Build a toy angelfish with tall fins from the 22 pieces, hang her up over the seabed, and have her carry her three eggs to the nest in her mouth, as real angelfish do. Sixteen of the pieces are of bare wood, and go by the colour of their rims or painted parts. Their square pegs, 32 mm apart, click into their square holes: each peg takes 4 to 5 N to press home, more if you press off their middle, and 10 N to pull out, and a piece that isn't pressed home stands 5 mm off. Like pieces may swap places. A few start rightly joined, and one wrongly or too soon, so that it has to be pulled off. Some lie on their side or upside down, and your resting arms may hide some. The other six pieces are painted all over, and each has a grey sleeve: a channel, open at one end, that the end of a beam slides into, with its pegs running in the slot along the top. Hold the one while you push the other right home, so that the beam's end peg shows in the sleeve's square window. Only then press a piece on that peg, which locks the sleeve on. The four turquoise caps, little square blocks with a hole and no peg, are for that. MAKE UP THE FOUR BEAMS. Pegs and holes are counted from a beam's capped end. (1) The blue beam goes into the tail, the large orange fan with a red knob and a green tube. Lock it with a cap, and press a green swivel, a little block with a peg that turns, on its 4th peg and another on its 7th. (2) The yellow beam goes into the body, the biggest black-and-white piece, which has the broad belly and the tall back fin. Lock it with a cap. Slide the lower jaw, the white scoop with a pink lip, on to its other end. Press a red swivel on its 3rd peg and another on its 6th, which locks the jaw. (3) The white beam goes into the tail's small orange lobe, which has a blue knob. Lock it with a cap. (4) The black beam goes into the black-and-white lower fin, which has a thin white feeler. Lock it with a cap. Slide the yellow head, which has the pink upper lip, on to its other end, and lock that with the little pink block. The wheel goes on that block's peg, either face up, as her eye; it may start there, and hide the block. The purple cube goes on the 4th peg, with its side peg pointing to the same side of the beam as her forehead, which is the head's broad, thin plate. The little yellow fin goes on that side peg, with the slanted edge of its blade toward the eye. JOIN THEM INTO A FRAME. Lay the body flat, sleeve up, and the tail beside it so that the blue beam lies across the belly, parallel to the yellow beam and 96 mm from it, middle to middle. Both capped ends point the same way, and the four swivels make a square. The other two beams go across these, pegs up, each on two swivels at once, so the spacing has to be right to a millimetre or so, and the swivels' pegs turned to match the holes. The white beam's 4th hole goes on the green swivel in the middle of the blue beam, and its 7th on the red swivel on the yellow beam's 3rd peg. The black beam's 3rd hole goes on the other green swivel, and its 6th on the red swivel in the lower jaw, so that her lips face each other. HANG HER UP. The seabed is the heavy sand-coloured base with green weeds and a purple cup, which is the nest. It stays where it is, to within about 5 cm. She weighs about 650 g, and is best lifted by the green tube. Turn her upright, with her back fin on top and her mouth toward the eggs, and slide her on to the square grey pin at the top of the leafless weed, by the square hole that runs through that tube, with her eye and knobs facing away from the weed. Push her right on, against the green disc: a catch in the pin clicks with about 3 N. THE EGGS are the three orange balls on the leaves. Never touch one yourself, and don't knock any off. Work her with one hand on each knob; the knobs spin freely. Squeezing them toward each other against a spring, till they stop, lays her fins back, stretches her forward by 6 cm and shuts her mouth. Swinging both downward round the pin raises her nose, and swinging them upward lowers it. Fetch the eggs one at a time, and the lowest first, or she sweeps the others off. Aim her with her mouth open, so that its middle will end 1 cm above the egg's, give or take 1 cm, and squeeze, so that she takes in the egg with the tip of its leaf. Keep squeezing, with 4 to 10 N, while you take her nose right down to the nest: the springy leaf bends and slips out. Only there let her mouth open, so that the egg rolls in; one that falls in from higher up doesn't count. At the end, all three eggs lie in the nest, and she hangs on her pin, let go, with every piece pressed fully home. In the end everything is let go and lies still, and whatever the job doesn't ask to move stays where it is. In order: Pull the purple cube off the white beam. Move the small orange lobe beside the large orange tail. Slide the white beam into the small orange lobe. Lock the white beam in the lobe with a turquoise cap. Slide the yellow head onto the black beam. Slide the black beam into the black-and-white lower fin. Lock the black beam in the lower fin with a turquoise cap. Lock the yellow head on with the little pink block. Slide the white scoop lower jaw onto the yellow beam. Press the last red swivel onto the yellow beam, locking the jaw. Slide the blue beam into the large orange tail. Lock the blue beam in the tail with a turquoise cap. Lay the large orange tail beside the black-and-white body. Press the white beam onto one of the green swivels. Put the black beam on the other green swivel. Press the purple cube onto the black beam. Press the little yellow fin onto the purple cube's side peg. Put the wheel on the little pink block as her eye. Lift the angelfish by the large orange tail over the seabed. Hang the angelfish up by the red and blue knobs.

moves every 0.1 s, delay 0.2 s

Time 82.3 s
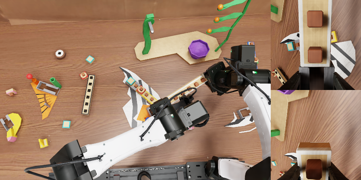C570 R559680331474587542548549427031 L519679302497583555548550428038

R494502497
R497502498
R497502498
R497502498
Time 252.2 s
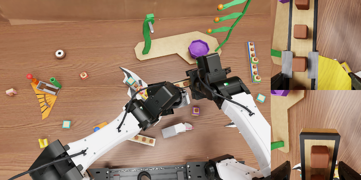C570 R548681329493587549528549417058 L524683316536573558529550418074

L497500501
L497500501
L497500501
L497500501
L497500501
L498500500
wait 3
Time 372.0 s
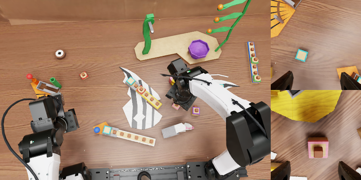C570 R540712315501600500580499439058 L431682294487587547596500528058

R501502499 L500495500503503501500
R501501499 L500495500503502501500
L500494501503502501500
L500494501503502501500
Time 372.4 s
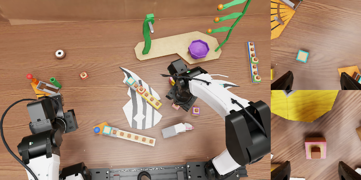C570 R540712315501600500579499439058 L431682294487587547597500526058

L500494501503502501500
L500494501503502501500
L500494501503501501500
L500494501503501501500
L500494501503501501500
L500495501503501501500
L500495501503501501500
L500495500
L500496500
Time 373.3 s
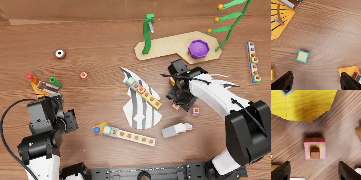C570 R540712314501600500579499439058 L431681294487587548597500526058

L500496500
L500497500
L500497500
L500496500
L500496500
L500496500
L500496500
L500496500
R500508500500498500500 L500496500
R500514500 L500497500
R502517498500497499500
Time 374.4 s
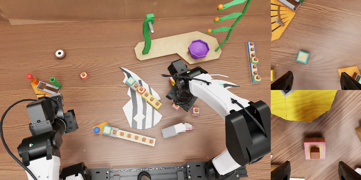C570 R540712315501600501579500439058 L431681294487586549597500525058

R502514497500496499500
R501508498500497499500
R501507499
R500507500
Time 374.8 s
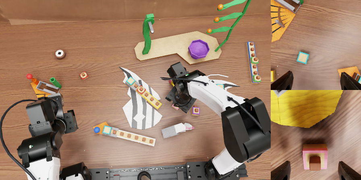C570 R540718314501600500580500440058 L431680294487586550597500525058

R500508500
R501506500
R501506500
R500505500
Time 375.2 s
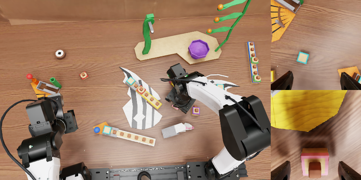C570 R540720314501600500580500440058 L431680294487586550597500525058

R501504499
R501503499
R500501500500498500460
R500500500500498500460
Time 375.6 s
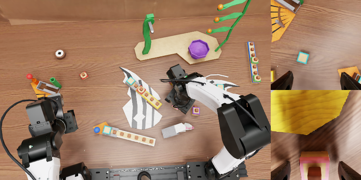C570 R540721314501600500580500440058 L431680294487586550597500525058

R500500500500497500464
R500500500500498499471
R500500501501498499471
R500500500501498500471
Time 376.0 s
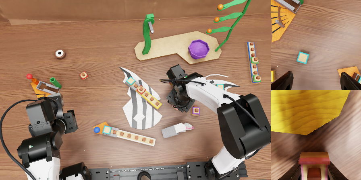C570 R540722314501600500580500440030 L431680294487586550597500525058

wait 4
R498478506507499502490
R496456511514500505490
R496437512516506507490
R496426511515512507490
R499427508508517506490
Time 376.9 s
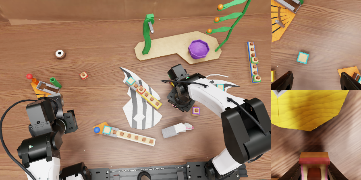C570 R540711315497600509579508439030 L431680294487586550597500525058

R497424514506521506490
R498421517506523506490
R499420518507523506490
R503421520507524506490
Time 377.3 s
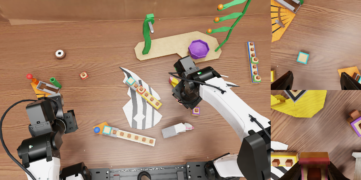C570 R541694315497600509567508426030 L431680294487586550597500525058

R506423522506524506490
R511440529505522505490
R514460535503520503490
R515476532501516502490
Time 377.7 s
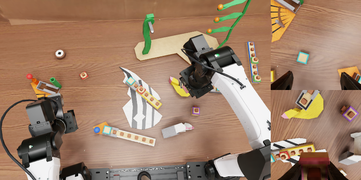C570 R543671322495599513547514413030 L431680294487586550597500525058

R515491531501515502490
R515502531502514502490
R515510531502514502490
R510519526503514502490
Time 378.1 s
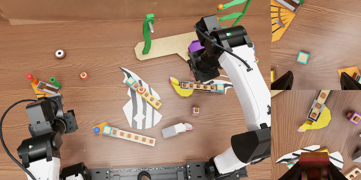C570 R549670331497599511531511406030 L431680294487586550597500525058

R505525518503515503490
R503533508500515503490
R503524500498511502490
R502525498498512502490
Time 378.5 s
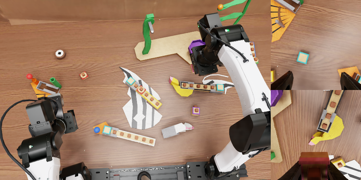C570 R552681340496599514516515402030 L431680294487586550597500525058

R501530499499513502490
R501537497498514502490
R500535496496514502490
R500531497494513501490
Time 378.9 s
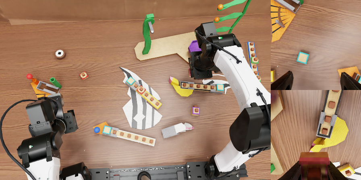C570 R552691340496599515506515401030 L431680294487586550597500525058

R500527498493512501490
R500519498495509500490
R499515498495506500490
R498512499495504500490
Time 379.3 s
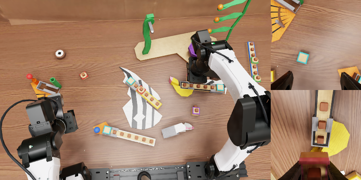C570 R552701340497600508495508400030 L431680294487586550597500525058

R498512500494502500490
R498507501496501500490
R497502504
R497499505500501500490
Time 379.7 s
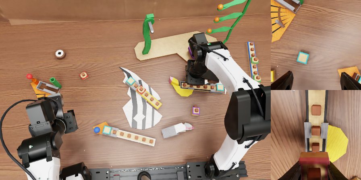C570 R552706338498600502492502400030 L431680294487586550597500525058

R496501505
R496503504499501499490
R497503504
R498500505
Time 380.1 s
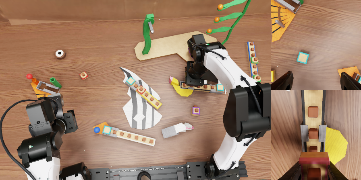C570 R552708338498600500491500400030 L431680294487586550597500525058

R497497506
R497496506
R497496506
R497496506
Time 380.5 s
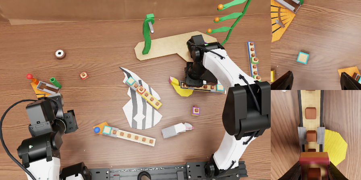C570 R552709338499600499490499400030 L431680294487586550597500525058

R497496506
R497496506
R497495506
R498495506
R498496504
R498497503
R498497503
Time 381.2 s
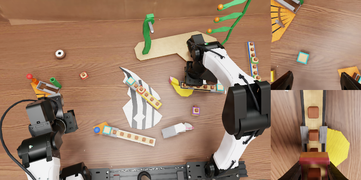C570 R552709339498600500490499400030 L431680294487586550597500525058

R498497502
R498497502
R498497502
R498497502
R498497502
R498497502
R499497502
R500498501
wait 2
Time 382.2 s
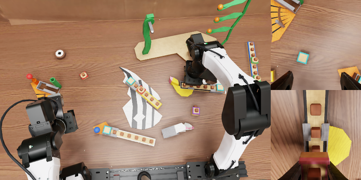C570 R552708339498600501490501400030 L431680294487586550597500525058

hold
R500503500499500500490
R499506500498500499490
R498507499
R497509498
R498509498498500498490
R499510497497500498490
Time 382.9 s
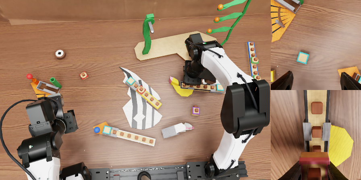C570 R551709339498600500491499400030 L431680294487586550597500525058

R500508498
R501504499
R502501500
hold
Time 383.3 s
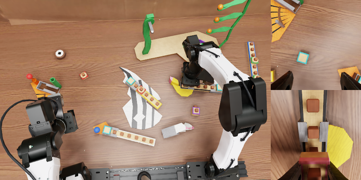C570 R550712339499600497491497400030 L431680294487586550597500525058

hold
hold
R502501500
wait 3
R500504500
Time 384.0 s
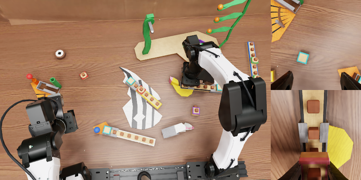C570 R550712339500600497491497400030 L431680294487586550597500525058

R500507500
R500507499499500500490
R499509499
R499510498497500500490
R499510498
R499507499
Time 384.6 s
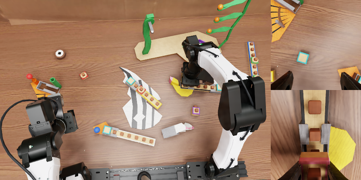C570 R550714339500600497491497401030 L431680294487586550597500525058

R499503499
hold
hold
hold
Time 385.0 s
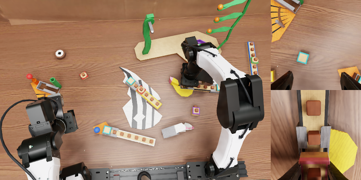C570 R550715339500600495491495401030 L431680294487586550597500525058

R499501500502500501490
R499501499505500501490
R500501497504500500490
R501499492
R500512484496499500490
R500525477492499501490
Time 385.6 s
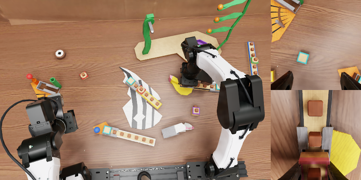C570 R550716341500600499490499400030 L431680294487586550597500525058

R500525477492499501490
R499530471489499501490
R499536466485499501490
R499536466486499501490
